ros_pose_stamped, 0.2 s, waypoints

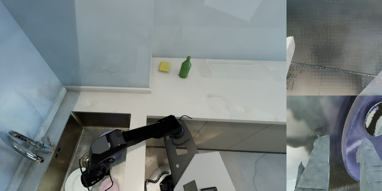R 385 -262 30, 0 -41 -91, -1 -91 41, 29. L 145 330 346, 94 0 -35, -1 -100 -3, 101. Camera 192 -59 964, -8 -59 -80, -99 13 0
right_pose: {position: {x: 0.3845, y: -0.2616, z: 0.0302}, orientation: {x: 0.978, y: -0.005, z: 0.001, w: 0.208}}
right_gripper: {position: 0.0292}
left_pose: {position: {x: 0.1448, y: 0.3300, z: 0.3457}, orientation: {x: -0.823, y: 0.012, z: -0.568, w: 0.008}}
left_gripper: {position: 0.1010}

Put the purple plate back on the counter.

right_pose: {position: {x: 0.3820, y: -0.2653, z: 0.0242}, orientation: {x: 0.978, y: -0.008, z: -0.007, w: 0.207}}
right_gripper: {position: 0.0000}
